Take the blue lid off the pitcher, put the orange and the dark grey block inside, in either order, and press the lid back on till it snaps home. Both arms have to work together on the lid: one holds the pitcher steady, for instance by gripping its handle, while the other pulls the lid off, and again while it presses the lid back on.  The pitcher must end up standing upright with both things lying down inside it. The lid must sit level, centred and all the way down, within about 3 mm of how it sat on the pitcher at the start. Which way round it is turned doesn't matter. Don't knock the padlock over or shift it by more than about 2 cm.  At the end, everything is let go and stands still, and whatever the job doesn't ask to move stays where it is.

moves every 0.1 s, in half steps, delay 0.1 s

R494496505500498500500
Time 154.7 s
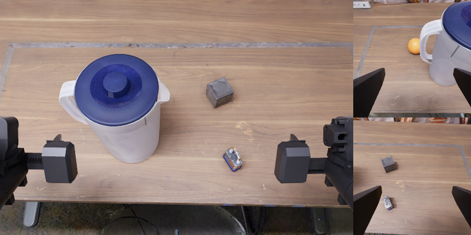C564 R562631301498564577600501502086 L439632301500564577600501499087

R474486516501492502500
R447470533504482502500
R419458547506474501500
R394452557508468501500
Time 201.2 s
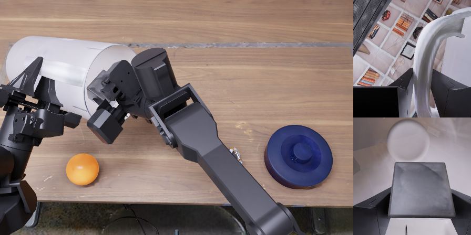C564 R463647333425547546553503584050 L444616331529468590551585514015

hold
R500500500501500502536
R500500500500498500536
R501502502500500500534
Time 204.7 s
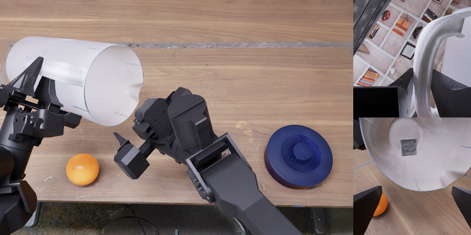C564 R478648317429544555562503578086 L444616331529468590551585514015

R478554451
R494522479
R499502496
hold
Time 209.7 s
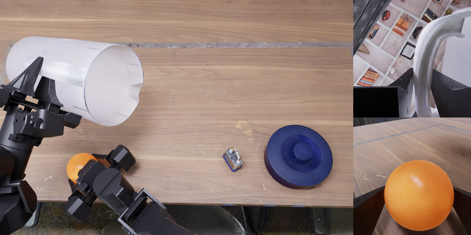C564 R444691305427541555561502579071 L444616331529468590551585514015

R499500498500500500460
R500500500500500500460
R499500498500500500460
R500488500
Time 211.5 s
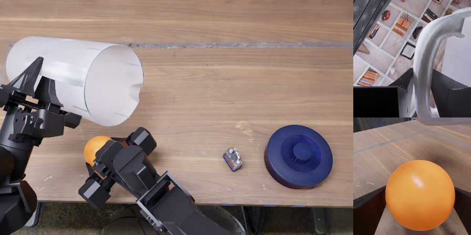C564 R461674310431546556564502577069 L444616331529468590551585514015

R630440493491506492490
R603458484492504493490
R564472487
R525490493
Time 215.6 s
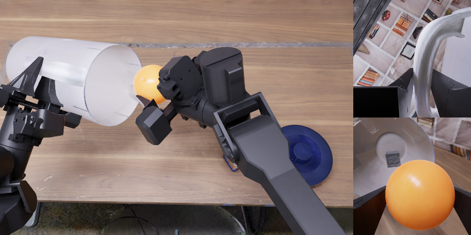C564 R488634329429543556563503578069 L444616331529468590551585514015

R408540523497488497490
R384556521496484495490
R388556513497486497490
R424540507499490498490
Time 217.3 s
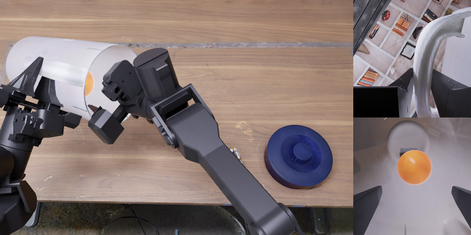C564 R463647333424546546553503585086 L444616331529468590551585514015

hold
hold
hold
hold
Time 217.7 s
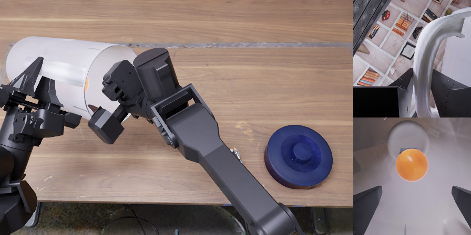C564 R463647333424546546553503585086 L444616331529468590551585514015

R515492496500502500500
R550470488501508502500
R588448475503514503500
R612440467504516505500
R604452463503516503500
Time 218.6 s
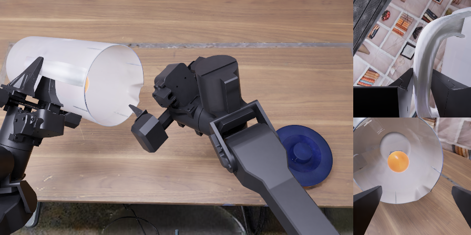C564 R487634325429543556563503578086 L444616331529468590551585514015

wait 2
R504502502500502500500
R518510506500506500500
R538518513500512500500
R561526518501520502500
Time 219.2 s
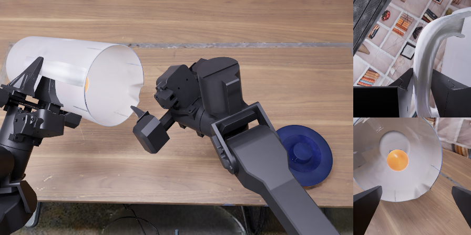C564 R489635325430543557564503577086 L444616331529468590551585514015

R579536519501526502500
R593544517500530500500
R608550513500532500500
R620558506502536499500
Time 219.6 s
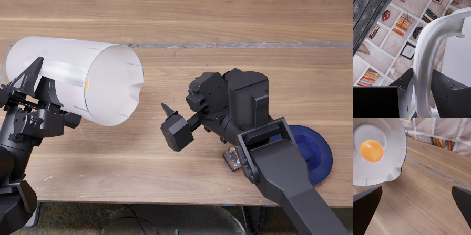C564 R506643329441543569577503564086 L444616331529468590551585514015

R627564495503538500500
R630564483501540502500
R631562472501542502500
R631564462503542500500
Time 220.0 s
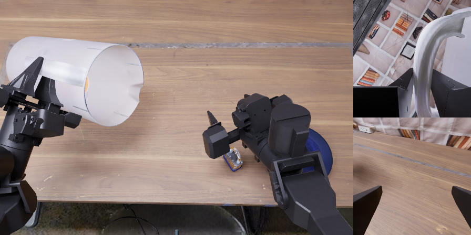C564 R531655327462542582591502542086 L444616331529468590551585514015

R626564450503542500500
R617560442503540500500
R606556438503538500500
R594552435501534502500
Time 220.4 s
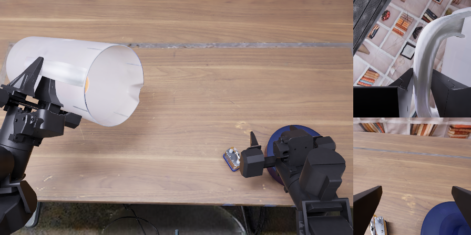C564 R556667317486540591599501514086 L444616331529468590551585513015

R578544435501530502500
R565536440503526500500
R551530449503522500500
R537520460503518500500
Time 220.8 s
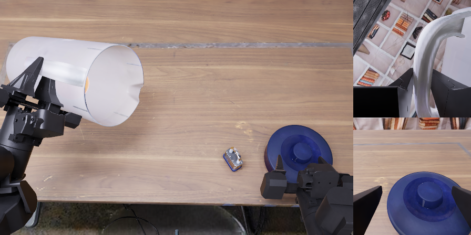C564 R571675304505539592600501494086 L444616331529468590551585513015

R521512475501510502500
R508504491
hold
hold
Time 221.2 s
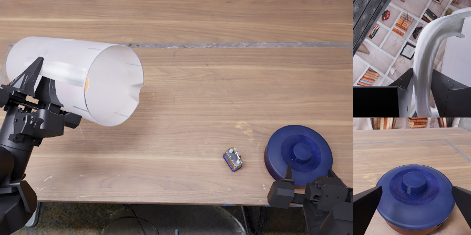C564 R575677300511538592599502488086 L444616331529468590551585513015

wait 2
R502504512500500500495 L500514500494502489490
R502510522500500500495 L500524500488504479490
R502506522 L498524501489504480490
R502504522502500499496 L501522502489502480490
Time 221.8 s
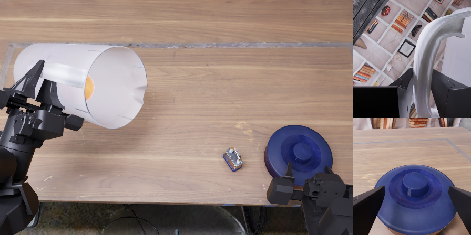C564 R575679303510538592599502488080 L444619331527470591559581509015

R502506524500500500495 L500526503487502477490
R502506522 L501522502487502480490
R502506522500500500496 L501524502487504480490
R503508526500500500493 L498526501487504477490
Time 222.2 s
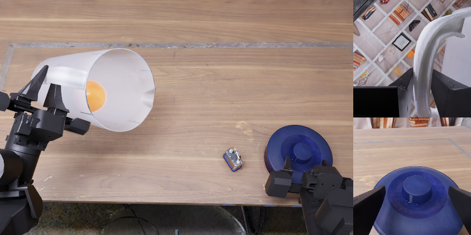C564 R575680307510538592599502488073 L444623331525474593569572502015

R503506520 L500522500489502480490
R502506519 L501520502488502479490
R502508522502500499495 L501516502484504474490
R503512520 L500514503482504468490
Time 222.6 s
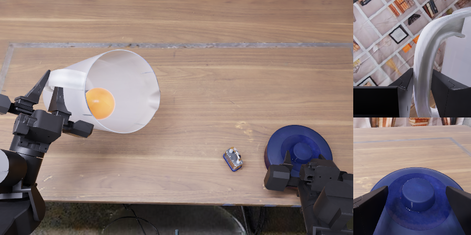C564 R576682311510539592599502488069 L443628331522478595579562496015

R503516516 L500508503482504468490
R502516512 L501508502483504470490
R503516510 L501508502483504470490
R502510506 L501516502481504469490
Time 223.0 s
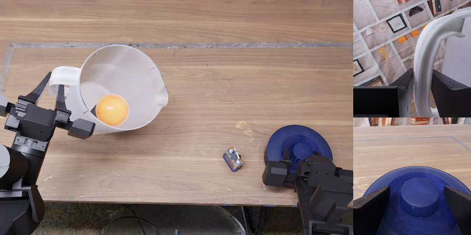C564 R576686313510538592599502488066 L443630332520486597590542487015

L501520502482504468490
L501526502483504470490
L501528502486504473490
L501526502488502482490
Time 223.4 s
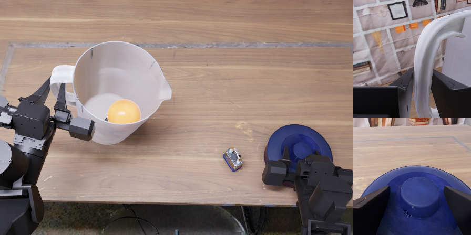C564 R576686314510538592599502488066 L443634332520492598596521482015

L501526502490502485490
L500528500490502485490
L501530502489502483490
L501528502490500485490
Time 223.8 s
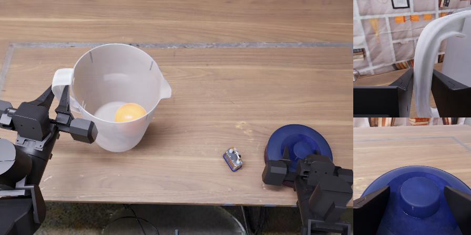C564 R576686314510538592599502488066 L443639332520497598598509481015

L500518500494500489490
L502518499495502491490
L502518499495502491490
L502520499495502491490
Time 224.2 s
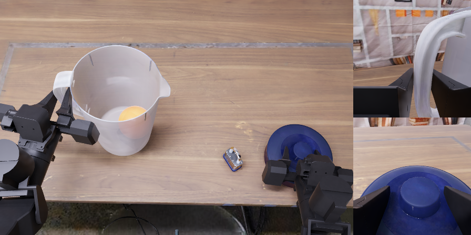C564 R576686314510538592599502488066 L443643332520500598598501480015

L501520502495500491490
L500518500494500492490
L500516500495500494490
L500516500495502494490
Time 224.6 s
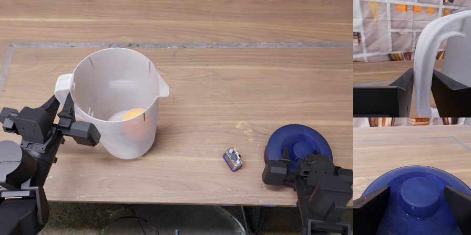C564 R576686314510538592599502488066 L443646332520502598598495480015

L500512500497500493490
L502512499498500494490
L502510499
L500508500
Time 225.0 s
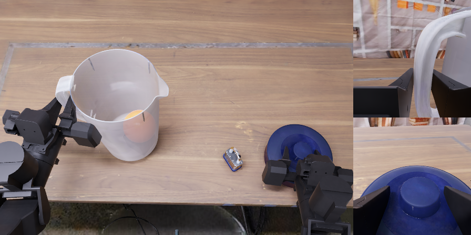C564 R576686314510538592599502488066 L444648332520503598598491480015

L500510500
L502510499
L502512499
L500512500
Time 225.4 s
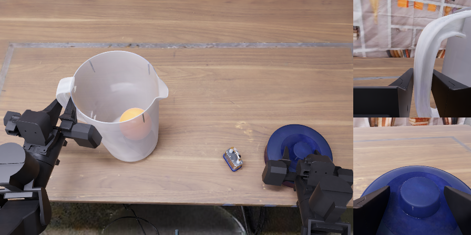C564 R576686314510538592599502488066 L443650332520502598598491480015

L502508499
L502510499
L502512499
L500512500
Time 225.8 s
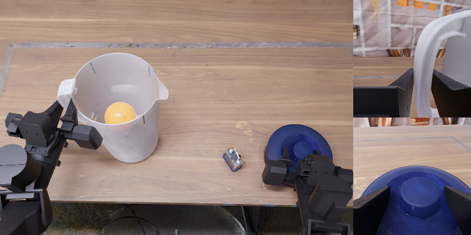C564 R576686314510538592599502488066 L443651332520502598598491480015

L500508500
L500506497
L502504499
L502504499
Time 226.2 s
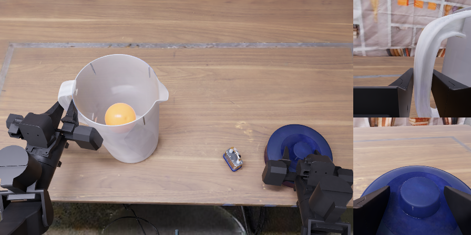C564 R576686314510538592599502488066 L443652332520502598598491480015

hold
hold
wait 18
R499500498500500500460
R500500500500500500460
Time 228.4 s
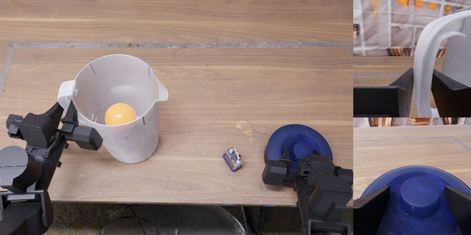C564 R576686314510538592599502488060 L443652332520502598598491480015

R500500500500500500460
R500498500500500500460
R500500500500500500460
R500500500500500500460
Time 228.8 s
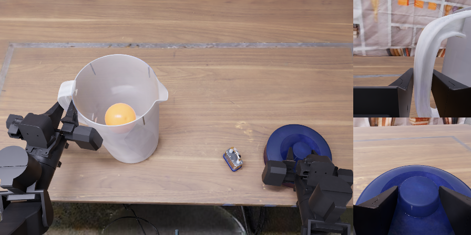C564 R576686314510538592599502488046 L443652332520502598598491480015

R500488500
R498474501
R501466502
R500470503
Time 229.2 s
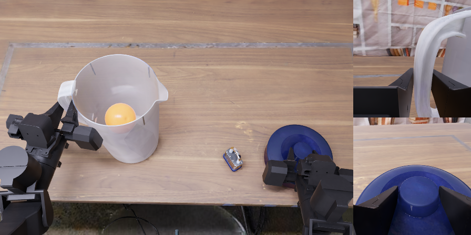C564 R576684314510539591599502488046 L443652332520502598598491480015

R500484503
R500492503
R500492503
R500494503
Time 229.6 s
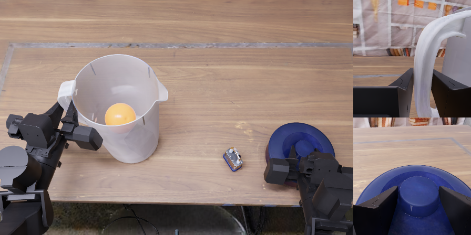C564 R576682314510539591599502488046 L443652332520502598598491480015

R500494503
R500494503
hold
R500494503
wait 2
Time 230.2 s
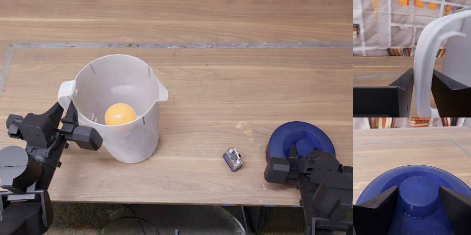C564 R576682314510538592599502488046 L443652332520502598598491480015

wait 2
R498496504
R489484519500496500490
R478468536502492499490
R464448552503490500490
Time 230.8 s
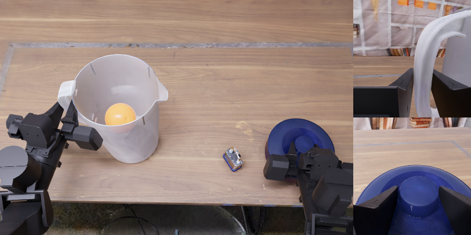C564 R575680317509538592599502490046 L443652332520502598598491480015

R452430562503486500490
R442412565503484500490
R432398559504484502490
R423386551504482502490
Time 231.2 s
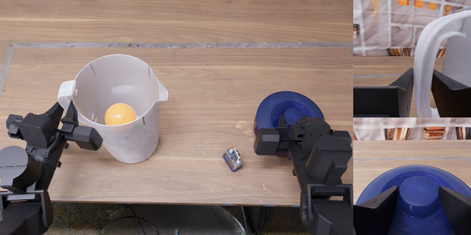C564 R565665329500536593600502499046 L443652332520502598598491480015

R422378540504482502490
R420372525504482502490
R421374510503482500490
R428384496501484502490
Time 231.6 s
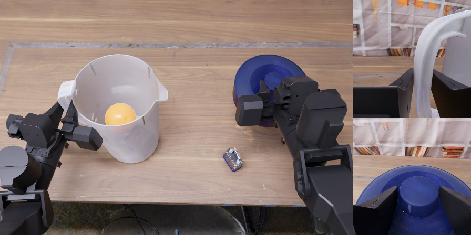C564 R549641337488534593599503512046 L443652332520502598598491480015

R437396489501484502490
R451414483501488502490
R463436483503492500490
R478460489503494500490
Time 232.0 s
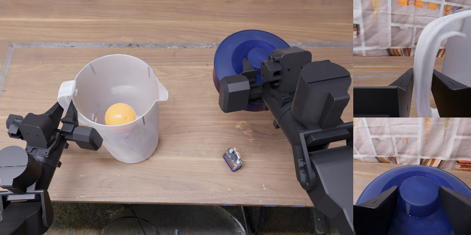C564 R537621335478532592597504522046 L443652332520502598598491480015

R493486495
hold
hold
hold
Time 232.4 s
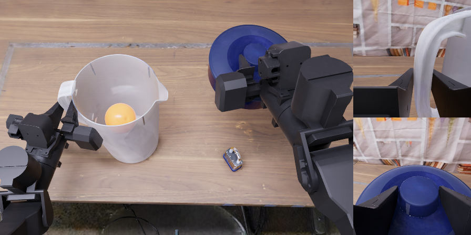C564 R535618334476532592597504524046 L443652332520502598598491480015

hold
R473496504500494500490
R405486512503476500490
R319478514504452502490
R258474499507436502490
R244478475508434504490
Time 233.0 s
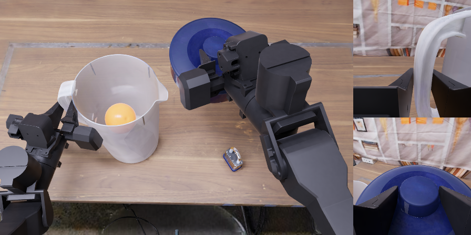C564 R517615336462530587592504538046 L443652332520502598598491480015

R277486459508444504490
R355492463505462503490
R441498484503484500490
R492498499
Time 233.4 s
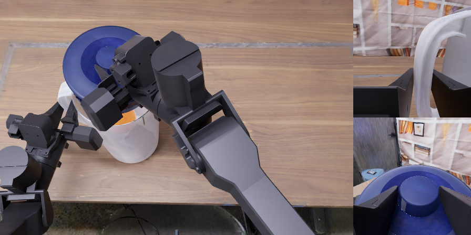C564 R473613328430525567570504572046 L443652332520502598598491480015

hold
hold
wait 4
R499512498
R500522500
